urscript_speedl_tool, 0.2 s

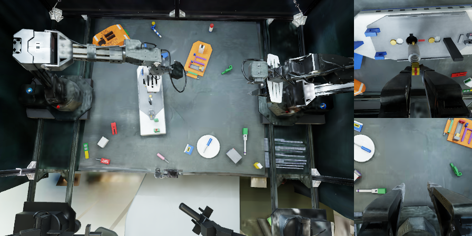R 255 717 237, -47 88 1, 2 1 100, 33. L -121 840 305, -23 97 -1, 7 0 -100, 11. Camera 963, 0 98 18, 100 0 0

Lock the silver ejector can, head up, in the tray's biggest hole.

speedl(in_tool([0.000, 0.000, 0.000, 0.00, 0.00, 0.00]), a=5) # right
rq_move(121) # right
speedl(in_tool([0.001, -0.002, 0.004, 0.00, 0.03, -0.03]), a=5) # left
rq_move(255) # left
